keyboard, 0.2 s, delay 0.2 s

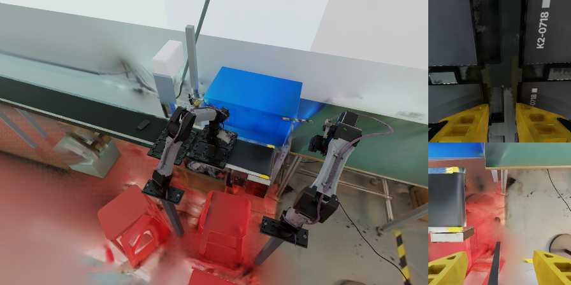R 450 716 531, 13 89 43, 95 1 -31, 57. L -2 989 794, -2 100 0, -36 0 -93, 24. Camera 1023, 0 78 62, 100 0 0

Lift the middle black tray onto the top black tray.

L> a1 r17 s1 x24
